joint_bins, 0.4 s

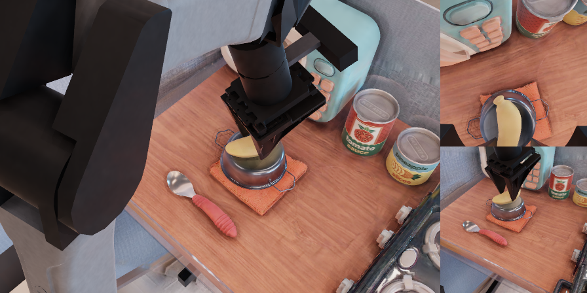R joints 13 103 77 -50 10 28, 340 68 75, 26 -12 -96, -29 -96 4, 43. Camera 33 -156 593, 42 40 -81, 68 -73 0

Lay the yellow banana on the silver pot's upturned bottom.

133 113 141 94 129 134 152
